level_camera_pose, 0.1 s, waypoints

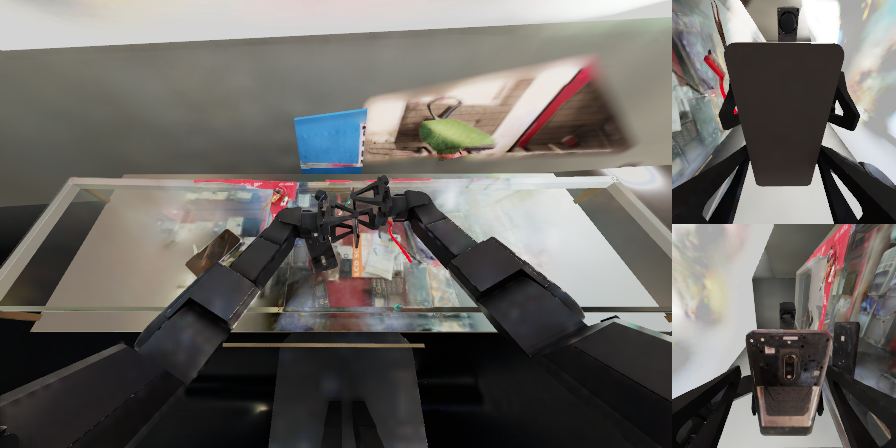R 40 476 335, -100 0 -1, 0 100 1, 95. L 37 481 291, 100 0 0, 0 -100 1, 73. Base. Camera 611, -2 86 51, 100 2 0
R510619334400500499500600501095 L509620323600500500500400501073 B500500500

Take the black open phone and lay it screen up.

R520619335400500499500600501095 L508622324600504501504400503032
